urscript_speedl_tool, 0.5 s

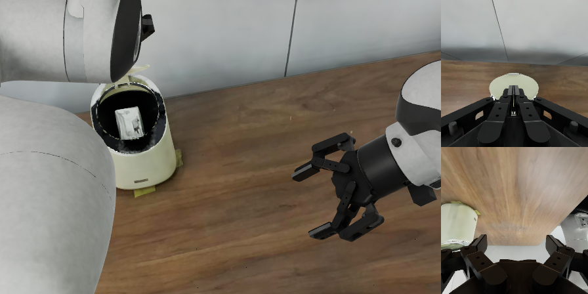R 124 825 380, -75 64 -16, 20 0 -98, 85. L -158 733 587, -7 96 28, 97 0 25, 2. Camera 1006, 0 87 50, 100 0 0

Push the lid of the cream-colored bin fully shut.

speedl(in_tool([0.000, 0.000, 0.000, 0.00, 0.00, 0.00]), a=5) # right
rq_move(0) # right
speedl(in_tool([-0.078, -0.002, 0.069, 0.00, -0.04, -0.01]), a=5) # left
rq_move(254) # left
